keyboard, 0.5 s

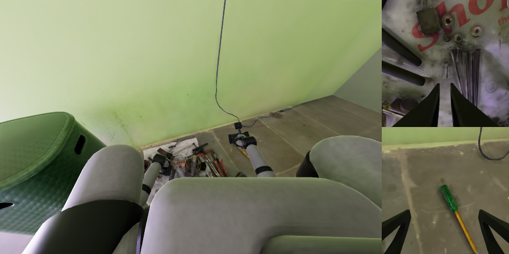R 345 630 519, 13 68 73, 98 -22 3, 89. L -175 772 308, 5 99 13, 96 -1 -28, 14. Base. Camera 816, 0 71 70, 100 0 0

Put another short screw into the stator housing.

L> d2 f15 w3 x1
